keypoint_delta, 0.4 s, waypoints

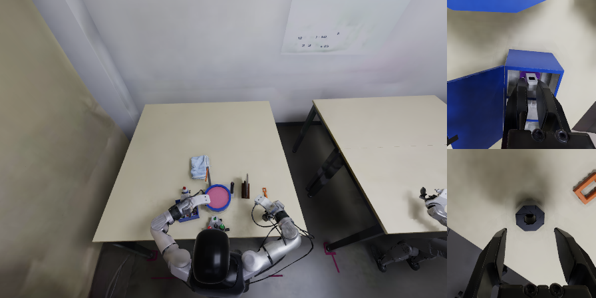R 232 1026 319, -10 99 6, 70 2 72, 50. L -183 1019 351, 5 100 1, 23 0 -97, 11. Camera 1072, -1 79 62, 100 2 0

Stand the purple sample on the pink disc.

R500500500497500497503500503 L525441499494499498507500478
